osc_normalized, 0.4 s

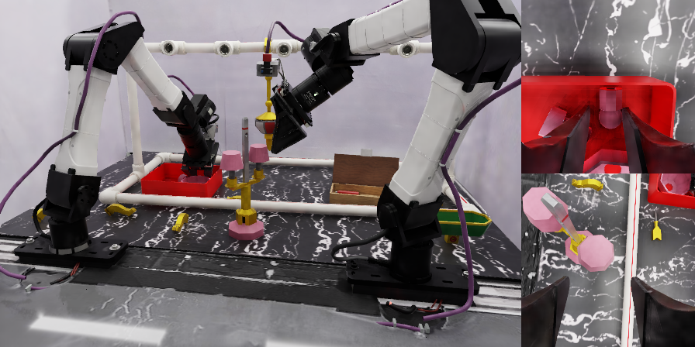R 191 -56 197, -1 79 -61, 99 9 9, 68. L 422 179 22, 64 0 -77, 0 -100 0, 37. Camera -589 -155 383, 94 15 -31, 16 -99 0

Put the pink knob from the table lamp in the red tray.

[-0.003, 0.006, -0.007, -0.003, 0.003, 0.004, -0.48, 0.002, -0.001, 0.013, -0.002, -0.001, -0.002, 0.20]
